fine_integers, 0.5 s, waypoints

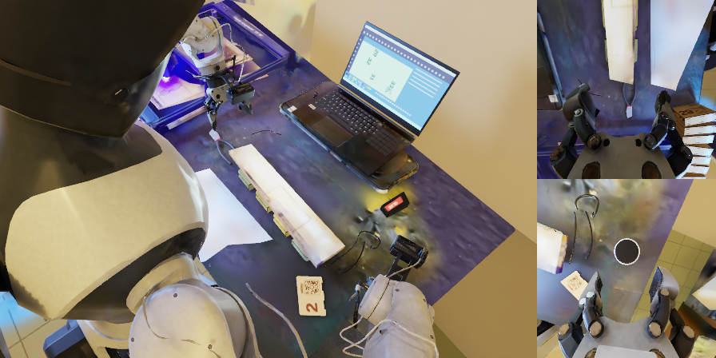R 389 -342 103, 48 15 -86, 29 -96 0, 85. L 393 273 164, -3 -50 -87, -100 8 0, 103. Camera 6 -379 915, 37 46 -81, 78 -63 0
38940,-34239,10309,-29250,-4382,-7965,8485,39329,27287,16439,18477,-19939,4975,10279

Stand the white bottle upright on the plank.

42216,-33336,3716,-29306,-4232,-7859,8363,39329,27287,16439,18477,-19939,4975,10316
